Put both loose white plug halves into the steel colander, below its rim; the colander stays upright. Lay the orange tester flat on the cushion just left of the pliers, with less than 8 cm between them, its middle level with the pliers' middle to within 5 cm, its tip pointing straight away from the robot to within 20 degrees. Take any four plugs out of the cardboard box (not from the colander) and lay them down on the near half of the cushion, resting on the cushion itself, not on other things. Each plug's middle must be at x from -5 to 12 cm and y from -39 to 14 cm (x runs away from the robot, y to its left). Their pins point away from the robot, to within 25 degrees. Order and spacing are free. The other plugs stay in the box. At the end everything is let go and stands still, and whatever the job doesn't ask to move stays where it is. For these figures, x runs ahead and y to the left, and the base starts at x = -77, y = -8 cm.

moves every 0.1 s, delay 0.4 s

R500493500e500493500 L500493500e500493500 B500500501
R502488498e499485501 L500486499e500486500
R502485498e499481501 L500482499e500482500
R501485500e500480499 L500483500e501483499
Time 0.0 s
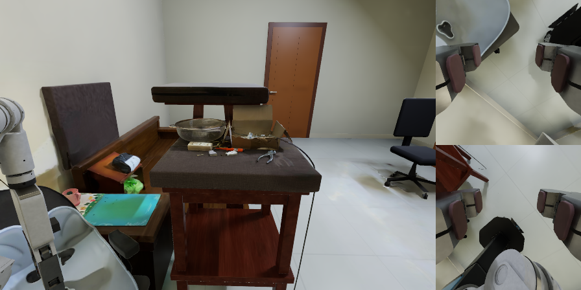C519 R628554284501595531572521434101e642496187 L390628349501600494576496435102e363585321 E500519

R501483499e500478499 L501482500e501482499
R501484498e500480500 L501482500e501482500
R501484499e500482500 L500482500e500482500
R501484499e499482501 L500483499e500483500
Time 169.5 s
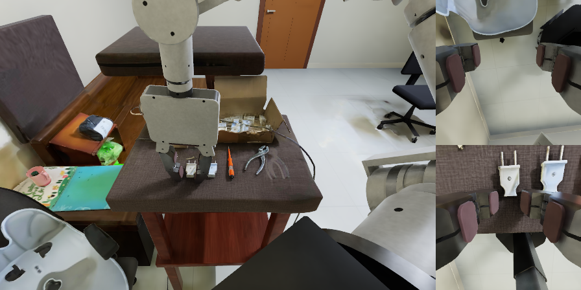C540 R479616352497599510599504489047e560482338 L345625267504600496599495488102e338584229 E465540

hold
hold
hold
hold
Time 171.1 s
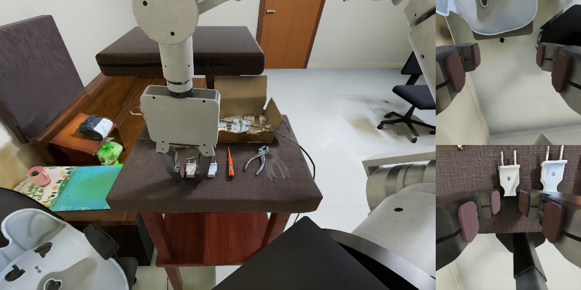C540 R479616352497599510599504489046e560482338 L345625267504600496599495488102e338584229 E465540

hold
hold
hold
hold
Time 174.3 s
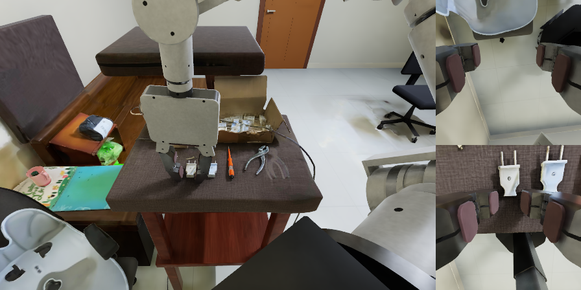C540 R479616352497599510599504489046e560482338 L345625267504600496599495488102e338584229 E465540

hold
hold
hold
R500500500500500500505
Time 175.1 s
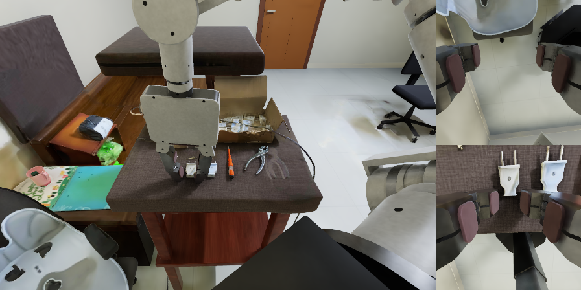C540 R479616352497599510599504489048e560482338 L345625267504600496599495488102e338584229 E465540

hold
hold
hold
hold
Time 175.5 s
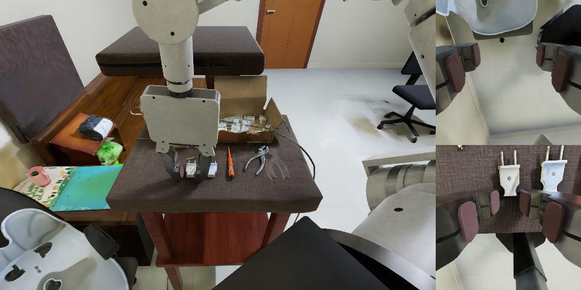C540 R479616352497599510599504489048e560482338 L345625267504600496599495488102e338584229 E465540

hold
hold
hold
hold
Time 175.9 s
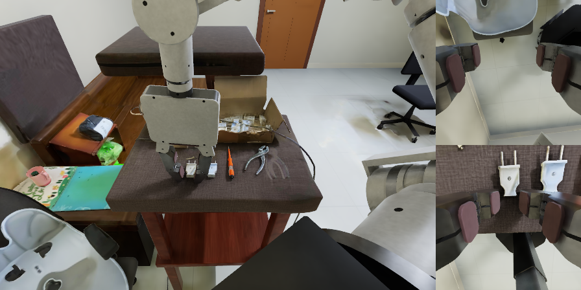C540 R479616352497599510599504489047e560482338 L345625267504600496599495488102e338584229 E465540

R500499500500500500505
hold
hold
hold
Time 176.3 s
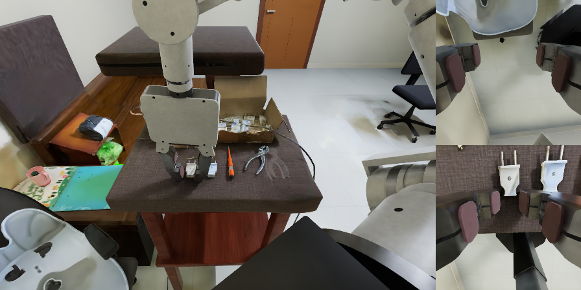C540 R479616352497599510599504489046e560482338 L345625267504600496599495488102e338584229 E465540

hold
hold
hold
hold
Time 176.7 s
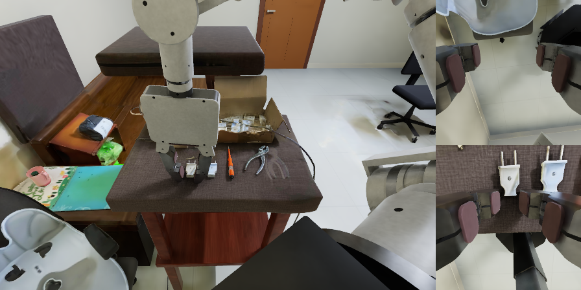C540 R479616352497599510599504489044e560482338 L345625267504600496599495488102e338584229 E465540

hold
hold
R501485503
R503471504
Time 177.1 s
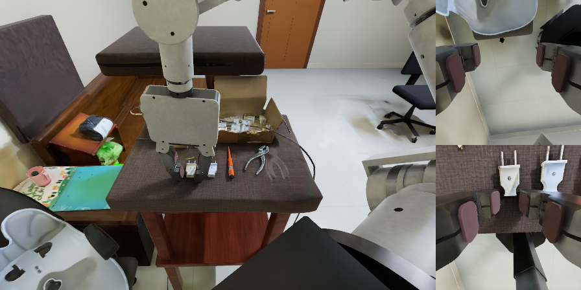C540 R479616352497599510599504489043e560482337 L345625267504600496599495488102e338584229 E465540

R508466519501508496500
R515466535501517493506e482500489
R517469543502519492513e476503490
R521472547504519491509
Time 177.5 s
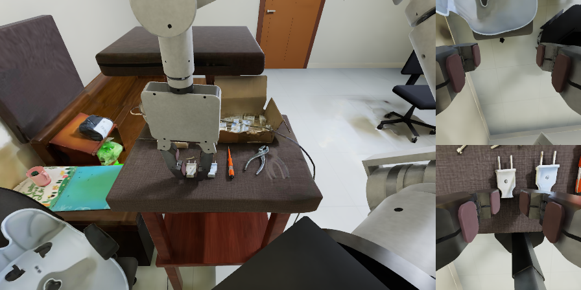C540 R481610354498599510599503489042e559482336 L345625267504600496599495488102e338584229 E465540

R521475547504520491500
R520475547504520492505
R520475546506519492500
R521475546506519491500
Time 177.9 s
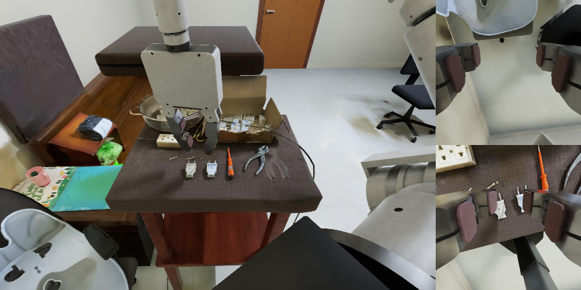C540 R489596370513599511592492463053e552484335 L345625267504600496599495488102e338584229 E465540

R522486543507520491500
R523498540509521491500
R522512529505511494500
R519526518e522493518
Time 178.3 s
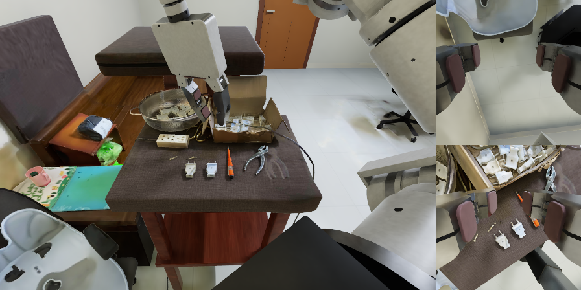C540 R501584392530595512575484436053e537494337 L345625267504600496599495488102e338584229 E465540

R522527514
R520529509
R515523505
R511516503
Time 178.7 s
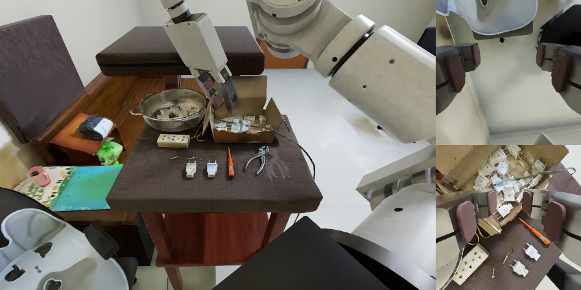C540 R509589405541590513561484423052e527504341 L345625267504600496599495488102e338584229 E465540

R505508501
R502501500
hold
hold
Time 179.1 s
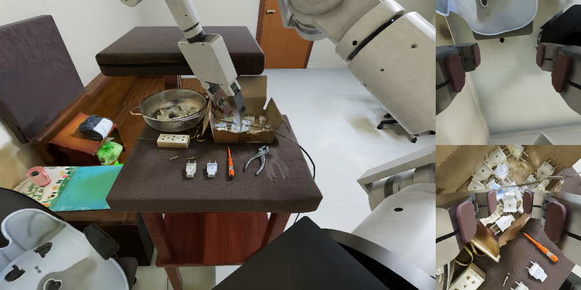C540 R516599407541590513561484423053e536500345 L345625267504600496599495488102e338584229 E465540

hold
hold
hold
hold
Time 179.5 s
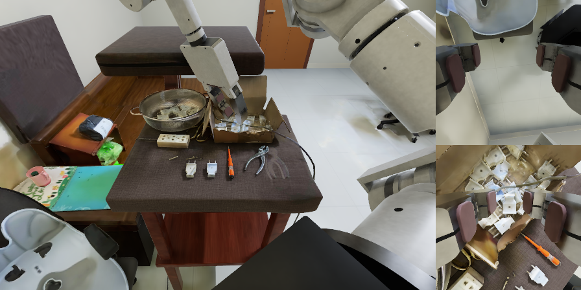C540 R516600407541590513561483423053e537499346 L345625267504600496599495488102e338584229 E465540

hold
hold
hold
hold
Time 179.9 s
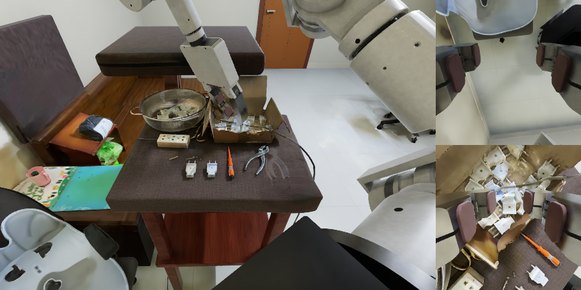C540 R516600407541590513561483423055e537499346 L345625267504600496599495488102e338584229 E465540

hold
hold
hold
hold
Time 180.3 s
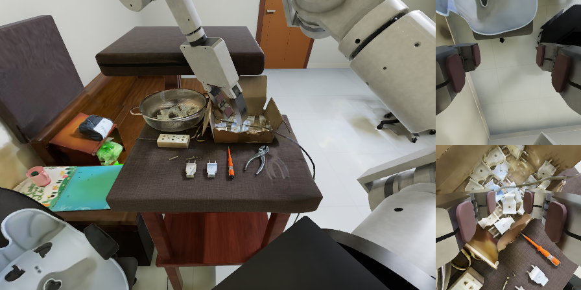C540 R516600407541590513561483423054e537499346 L345625267504600496599495488102e338584229 E465540

hold
hold
hold
hold
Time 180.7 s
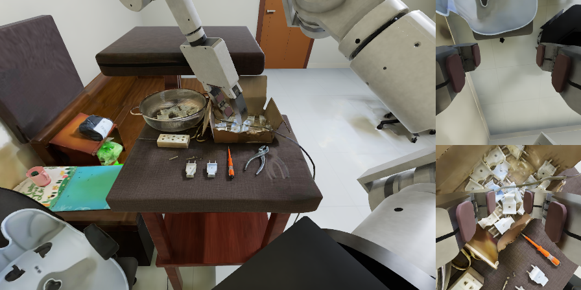C540 R516600407541590513561483423056e537499346 L345625267504600496599495488102e338584229 E465540

hold
hold
hold
hold
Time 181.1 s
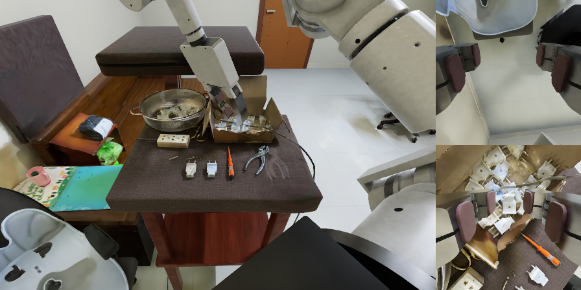C540 R516600407541590513561483423056e537499346 L345625267504600496599495488102e338584229 E465540

hold
hold
hold
hold
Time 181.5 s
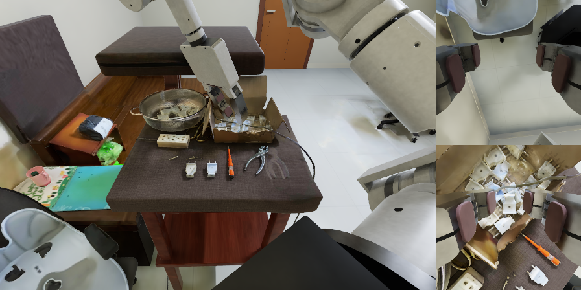C540 R516600407541590513561483423057e537499346 L345625267504600496599495488102e338584229 E465540

hold
hold
hold
hold
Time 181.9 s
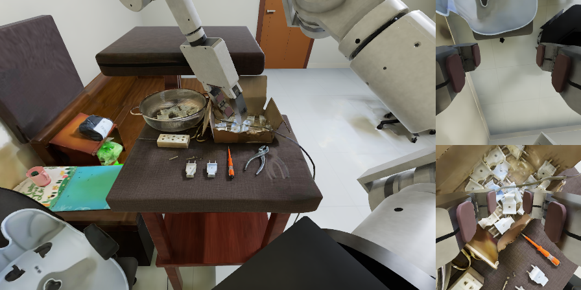C540 R516600407541590513561483423057e537499346 L345625267504600496599495488102e338584229 E465540

hold
hold
hold
hold
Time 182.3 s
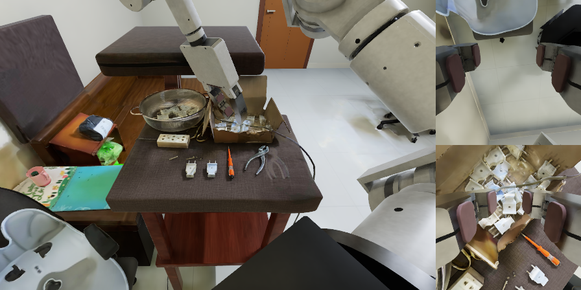C540 R516600407541590513561483423057e537499346 L345625267504600496599495488102e338584229 E465540

hold
hold
hold
hold
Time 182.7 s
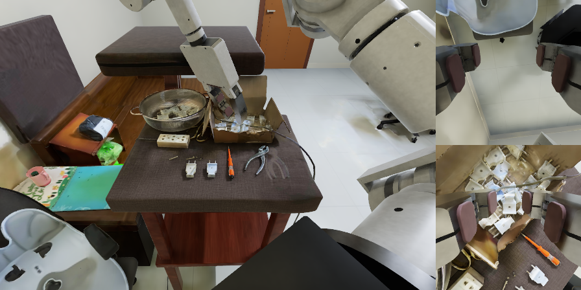C540 R516600407541590513561483423054e537499346 L345625267504600496599495488102e338584229 E465540

hold
hold
hold
hold
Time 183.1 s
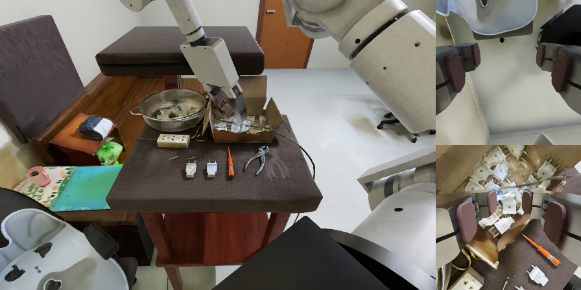C540 R516600407541590513561484423055e537499346 L345625267504600496599495488102e338584229 E465540

hold
hold
hold
hold
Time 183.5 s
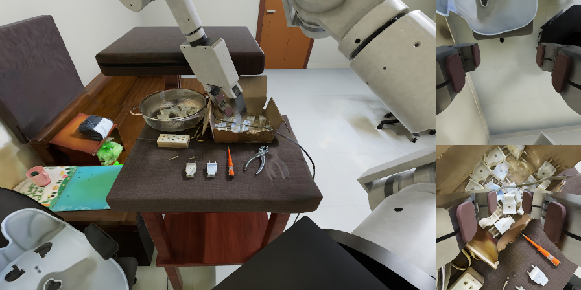C540 R516600407541590513561484423053e537499346 L345625267504600496599495488102e338584229 E465540

hold
hold
hold
hold
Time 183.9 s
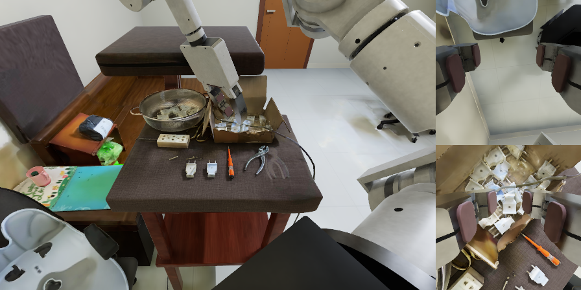C540 R516600407541590513561484423053e537499346 L345625267504600496599495488102e338584229 E465540

hold
hold
hold
hold
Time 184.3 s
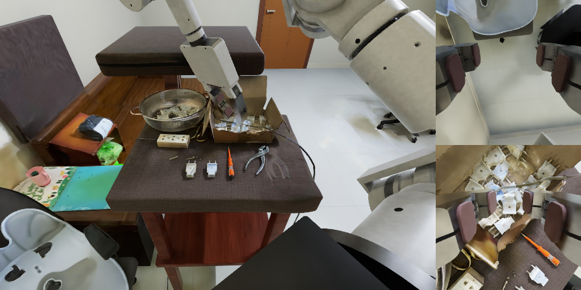C540 R516600407541590513561484423053e537499346 L345625267504600496599495488102e338584229 E465540

hold
hold
hold
hold
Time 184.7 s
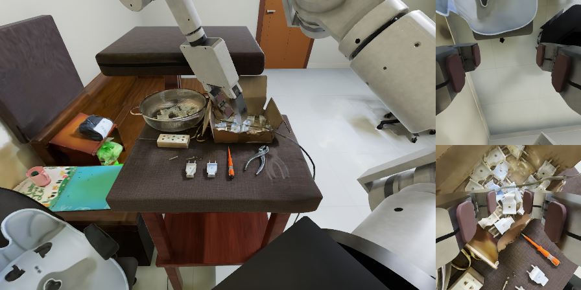C540 R516600407541590513561484423053e537499346 L345625267504600496599495488102e338584229 E465540

hold
hold
hold
hold
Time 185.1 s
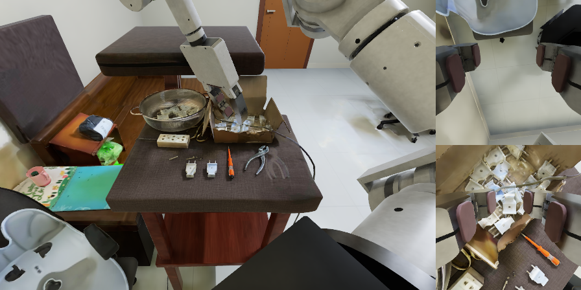C540 R516600407541590513561484423053e537499346 L345625267504600496599495488102e338584229 E465540

hold
hold
hold
R504507502500501500495
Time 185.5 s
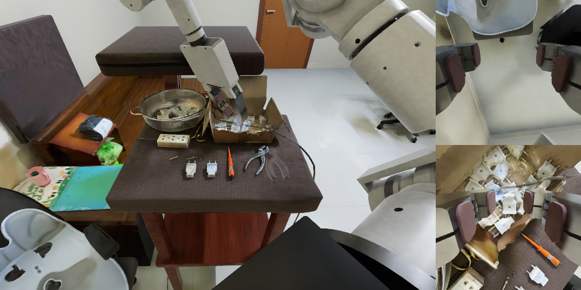C540 R516600407541590513561484423054e537499346 L345625267504600496599495488102e338584229 E465540

R508515503500501501492
R508514502
R507510502
R505508502
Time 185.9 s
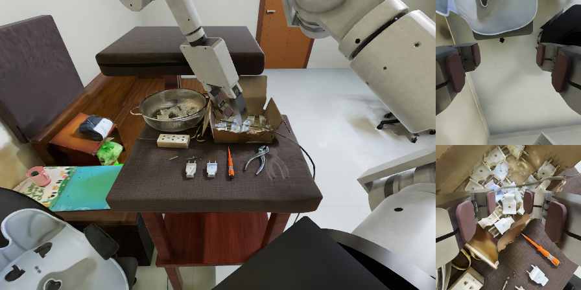C540 R517601408541590513561484422048e538499346 L345625267504600496599495488102e338584229 E465540

R503507501
R501503500
hold
hold
